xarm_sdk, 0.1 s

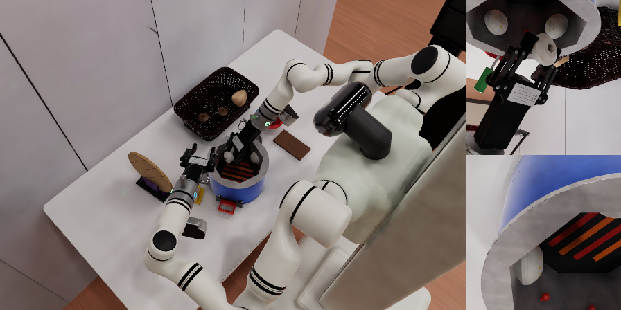R 339 80 169, 20 57 -80, -94 33 0, 39. L 342 182 316, 47 -83 -31, 87 50 0, 45. Camera -96 540 1202, 36 -39 -85, -74 -68 0
right.set_servo_cartesian([339.5, 79.7, 168.8, -179.7, 37.2, -109.0])
right.set_gripper_position(541)
left.set_servo_cartesian([342.4, 181.7, 316.2, -179.2, 71.8, 120.5])
left.set_gripper_position(618)

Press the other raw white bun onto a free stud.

right.set_servo_cartesian([336.4, 78.8, 140.8, -180.3, 36.9, -109.5])
right.set_gripper_position(0)
left.set_servo_cartesian([342.5, 181.8, 316.0, -179.2, 71.7, 120.5])
